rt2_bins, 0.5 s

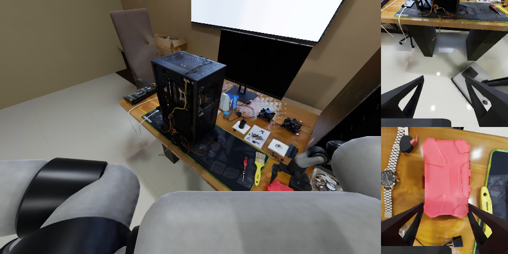R 282 -339 35, -36 22 -91, 56 83 -1, 89. L 200 397 88, 63 -48 -61, -61 -80 0, 89. Base. Camera 62 61 634, 70 0 -72, 0 -100 0

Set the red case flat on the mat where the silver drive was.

0 126 126 120 130 127 128 0 128 128 128 128 128 128 0 128 128 128
